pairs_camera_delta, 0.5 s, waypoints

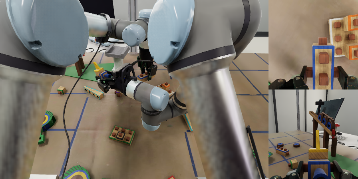R -146 -64 687, -78 -33 53, 62 -55 56, 53. L 65 -72 818, 3 76 65, 54 54 -65, 54. Camera 587, -1 -75 -67

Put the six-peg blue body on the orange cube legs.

R: position x=+0 y=+0 z=+0 grip=-39 | L: position x=+83 y=+22 z=-25 rotation rx=+1.1 ry=-5.2 rz=-3.1 grip=-40
